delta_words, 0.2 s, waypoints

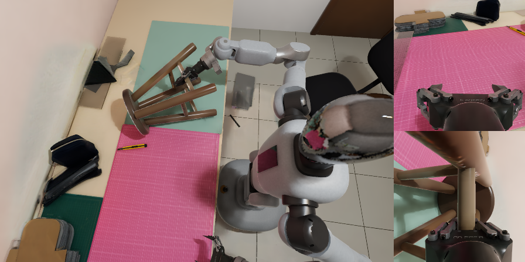R -107 907 633, -80 48 -35, -44 -88 -19, 20. L 9 1039 -136, -77 57 29, 35 0 94, 102. Camera 1176, 0 93 38, 100 0 0

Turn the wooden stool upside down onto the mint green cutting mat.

R left 3 up 14 near 1 tipleft 2 close 20
